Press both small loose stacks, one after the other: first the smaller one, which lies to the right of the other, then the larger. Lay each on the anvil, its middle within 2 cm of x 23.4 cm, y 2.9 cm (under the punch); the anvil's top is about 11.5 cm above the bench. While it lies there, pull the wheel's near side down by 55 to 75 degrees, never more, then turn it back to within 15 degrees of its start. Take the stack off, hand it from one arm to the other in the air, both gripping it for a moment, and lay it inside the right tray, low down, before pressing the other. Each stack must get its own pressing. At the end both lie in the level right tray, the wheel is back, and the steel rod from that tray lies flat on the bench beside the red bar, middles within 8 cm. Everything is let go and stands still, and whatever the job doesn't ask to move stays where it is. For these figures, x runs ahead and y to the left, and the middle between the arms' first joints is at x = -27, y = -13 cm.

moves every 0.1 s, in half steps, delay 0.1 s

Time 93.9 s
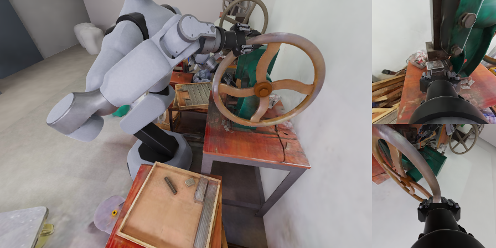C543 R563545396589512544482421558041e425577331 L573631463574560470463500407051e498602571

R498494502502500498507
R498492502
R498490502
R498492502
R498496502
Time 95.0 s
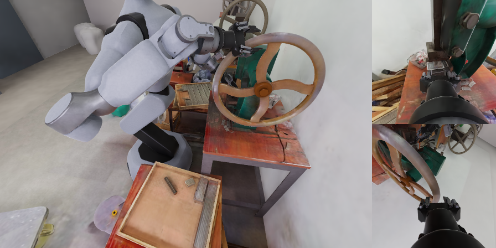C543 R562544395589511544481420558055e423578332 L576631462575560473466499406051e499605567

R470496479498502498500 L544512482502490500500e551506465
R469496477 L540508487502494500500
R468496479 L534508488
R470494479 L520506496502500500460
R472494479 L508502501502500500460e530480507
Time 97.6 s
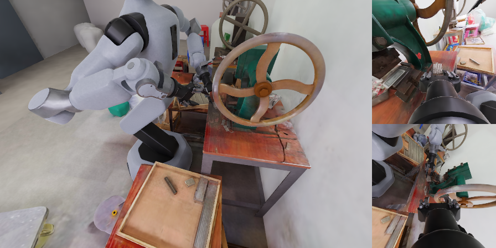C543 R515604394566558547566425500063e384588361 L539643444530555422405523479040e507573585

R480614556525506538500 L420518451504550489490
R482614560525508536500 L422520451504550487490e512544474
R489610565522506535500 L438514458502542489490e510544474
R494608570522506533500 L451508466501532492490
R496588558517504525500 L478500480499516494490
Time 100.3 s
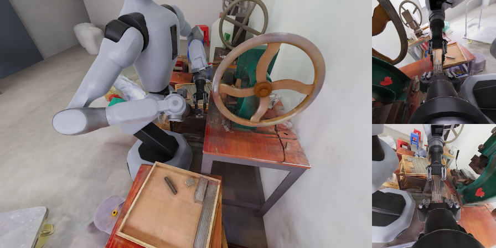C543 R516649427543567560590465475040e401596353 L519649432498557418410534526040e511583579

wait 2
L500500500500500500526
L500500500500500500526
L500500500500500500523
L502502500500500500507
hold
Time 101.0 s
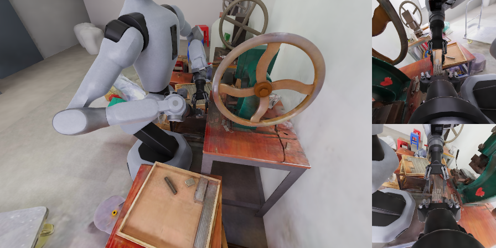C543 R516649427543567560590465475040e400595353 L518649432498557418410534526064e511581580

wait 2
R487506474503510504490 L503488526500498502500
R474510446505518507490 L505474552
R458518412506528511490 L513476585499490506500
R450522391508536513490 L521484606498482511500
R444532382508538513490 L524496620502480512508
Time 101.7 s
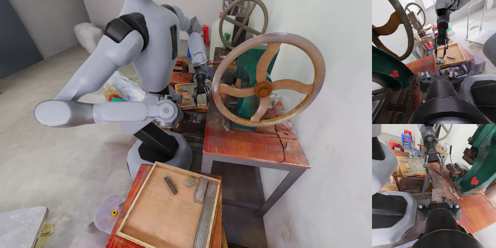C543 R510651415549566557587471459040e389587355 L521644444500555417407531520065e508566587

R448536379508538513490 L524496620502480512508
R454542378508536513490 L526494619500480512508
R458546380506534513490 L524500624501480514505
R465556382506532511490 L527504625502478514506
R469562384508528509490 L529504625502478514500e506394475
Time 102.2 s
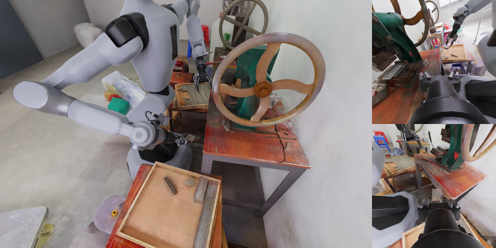C543 R498660386557568545572484432040e375578365 L528641474510554416402521502075e503531591

R476570387508526509490 L527502625500480512506e511408472
R484574387506524509490 L527504627502480512500
R491582396505520507490 L527504627502478514506
R496588399503518506490e541550489 L527500627502478514500
R499590403503516506490 L529500627502478514506
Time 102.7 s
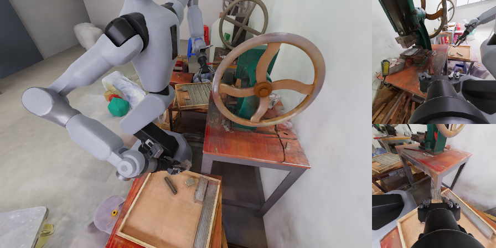C543 R494679359561570537558493419040e379585365 L536639504520554418402509482083e503511586

R501592404503514506490 L527502625502480512500e457486508
R501594404503514506490 L521502606502484510505e437502522
R501594402503516506490 L527498583499484506500
R500590419503514506490 L514500544500492502500
R500584435503510504490 L505502515
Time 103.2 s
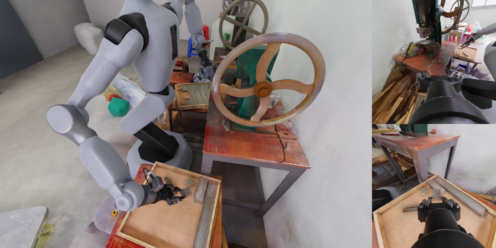C543 R495704334562572531547498412040e395599361 L542638530527556422405500467090e495508587

R502564463502506502490 Le468510512
R499550484 Le462512515
R497526496500502500520
R500508498500502500520
R500500498500500500517 L494502501
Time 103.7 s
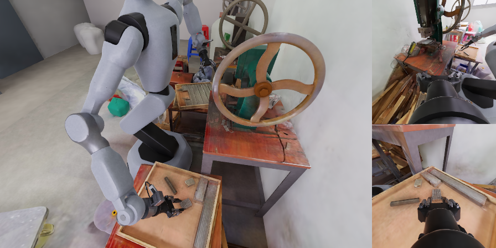C543 R495714330563572530545499411047e405606360 L542638530527556422405501467090e491509588

R500500498500500500505
hold
hold
hold
hold
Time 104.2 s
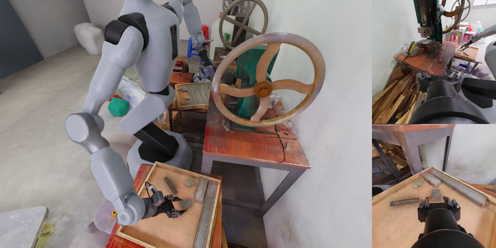C543 R495714330563572530545499411058e404605360 L542638530527556422405500467090e491509588

hold
R491470497500502500500
R481438497500506502500
R473446521494526503500
R472468550491546504500 Le470512512
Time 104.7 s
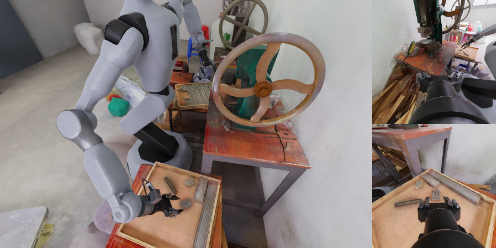C543 R493707328564573525538498408058e397602363 L542638530527556422405500467090e490510589

R466486583495550505500e393488627 Le464516513
R475482576492550503500e419500638 L506496499
R480478569491552504500
R478482569492552503500
R480482569492552503500 Le465516510
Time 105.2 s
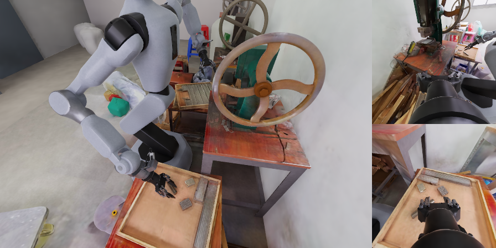C543 R485704343562577486490490401058e375599394 L542638530527556422405500467090e487511590

R478484567492554503500 Le462518513
R480484571492554503500 L504498497
R478486571493554505500e515494619
R478486569492552503500e516492591
R479490573492550503500 Le469518510
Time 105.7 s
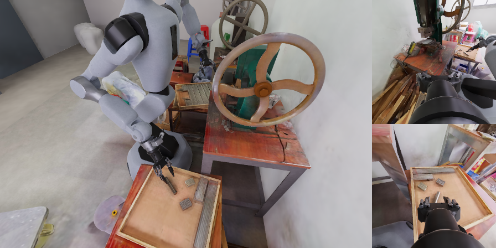C543 R478701358542576451444479420058e375600428 L542638530527556422406500467090e483513591

R483494564494544503500 Le467518510
R491496552498534502500e506512489 L504498499
R499498529500516500500e501510486
R508498511
R500500500
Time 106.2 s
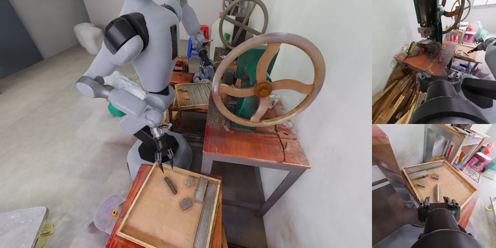C543 R475700369523575438423475441058e378601434 L542638530527556422405500467090e479514592

hold
hold
hold
hold
hold
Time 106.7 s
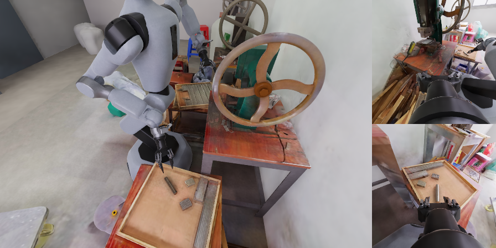C543 R475700369523575438423475441058e378601433 L542638530527556422405500467090e479515592

R503518483500502500492
R507534468500504500492
R508544454498506500483e518538444
R510550452498506500487e519538427
R511542461500500502490
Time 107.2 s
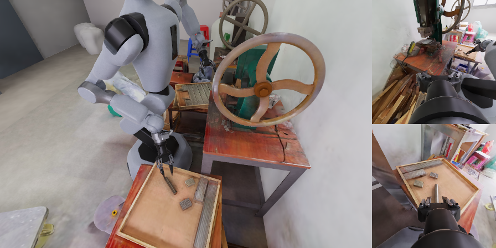C543 R476707362521575437421475444044e381606427 L542638530527556422405500467090e479515592

R510534476
R506526479
R507522481e505512440
R504512487500502498463e498504431
R505504495498498500463
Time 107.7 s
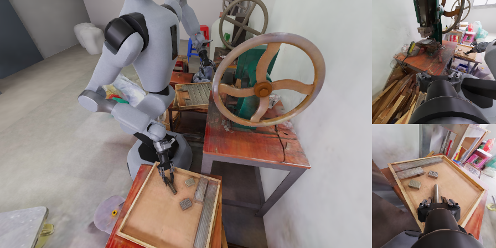C543 R478715355520575437421475444031e384611416 L542638530527556422405500467090e479515592

R503504506500500500475
R501502504500500500481e499500486
R501502504502500500481e499500486
R501502506502498500481
R501502504
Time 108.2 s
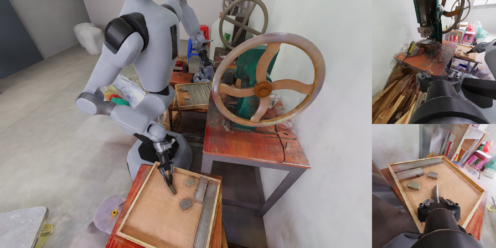C543 R478715355521574437421475444020e383611411 L542638530527556422405500467090e479515592

R501502504
hold
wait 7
R501468504
R503434506
R516390507495486497490
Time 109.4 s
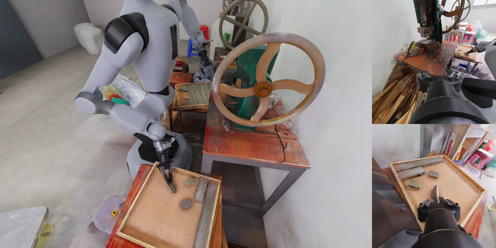C543 R477710358520576439422475443020e380606408 L542638530527556422405500467090e479515592

R524366512493474493490e439432446
R533378535494460489490e438416424
R544396555494448487490
R542414562494444487490
R543424559494444487490
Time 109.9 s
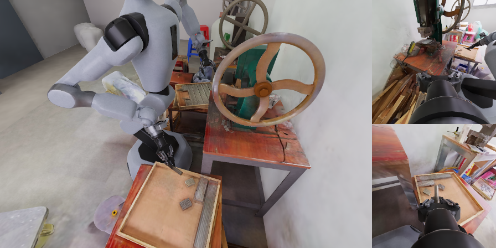C543 R484686368545572447444478421020e369591395 L542638530527556422405500467090e479515592

R541428558494444487490
R543426559494444487490
R544428561494444487490e508432419
R547426561493444485490e518438422
R548432563492444487490
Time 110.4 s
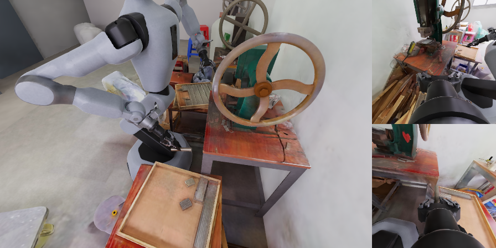C543 R493670386573564477489478403020e368572372 L542638530527556422405500467090e479515592

R553436570492444489490
R559440579492444491490
R562444584493442493490
R566450594493442493490e554526452
R571456599491442494490e554558470
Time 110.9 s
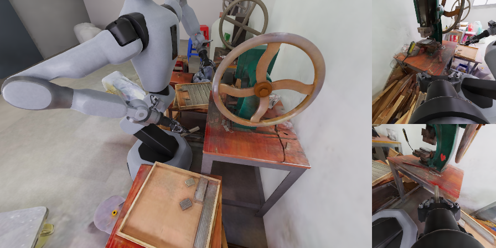C543 R504658407577561516539473412020e381567352 L542638530527556422405500467090e479515592

R576464604489446498490
R580466607489446498490
R582470617491446497490
R583480613488448500490
R583482613488450500490
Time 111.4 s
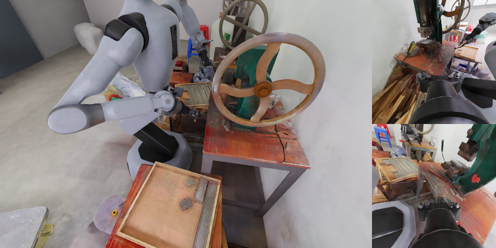C543 R518655436557567547579470446020e403592350 L542638530527556422405500467090e479515592

R583482613490450500490e685608536
R578496604490454500490e679582547
R576506596490460500490
R558524561494474501490
R546534528498488498490
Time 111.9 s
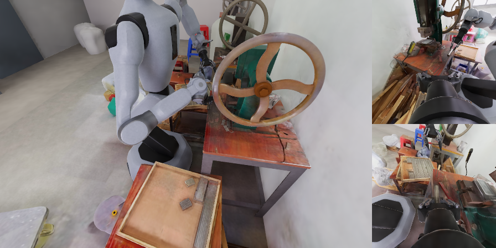C543 R534655463532574560595471486020e444615359 L542638530527556422405500467090e479515592

R529542505e509518529
R523530506e497520529
R515512503502502498514
R512500498499502496512
R509498494499502496510
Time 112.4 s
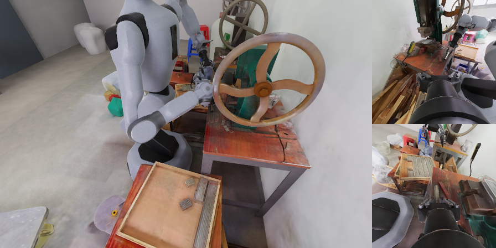C543 R538663466529574560595471489024e450618364 L542638530527556422405500467090e479515592

R508496497
R506498497
R507496495
R506498497
R495478485
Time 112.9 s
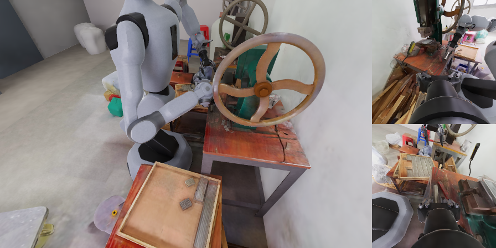C543 R539663466530574560595470489031e448618363 L542638530527556422405500467090e479515592

R485458474
R460436471504498499517
R441426476510498498517
R442436482510498498523e436488483
R449448487508498499515e444494494
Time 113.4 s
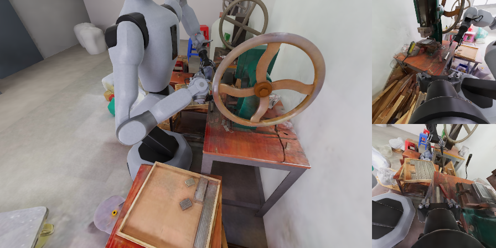C543 R530650460530571563595470489048e442614357 L542638530527556422405500467090e479515592

R473470495504500499509
R491490497
hold
hold
hold
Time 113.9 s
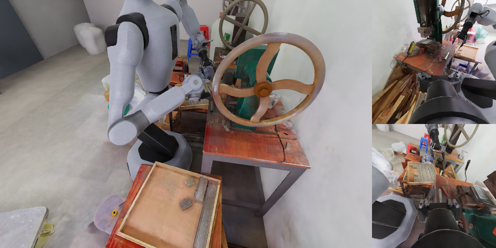C543 R525645459530570565595470488059e435613357 L542638530527556422405500467090e479515592

hold
hold
hold
hold
hold
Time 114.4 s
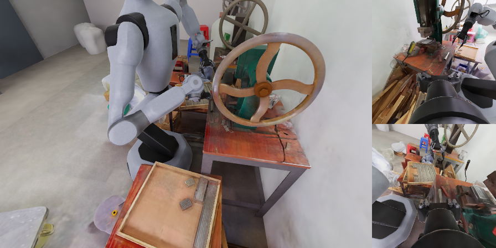C543 R525645459530570565595470488059e435613357 L542638530527556422405500467090e479515592

hold
hold
hold
hold
hold
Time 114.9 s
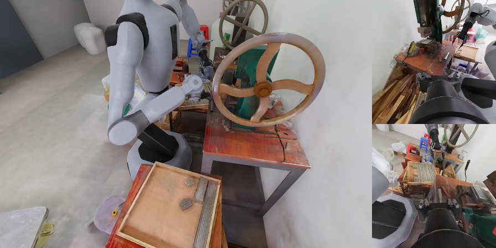C543 R525645459530570565595470488059e435613357 L542638530527556422405500467090e479515592

done
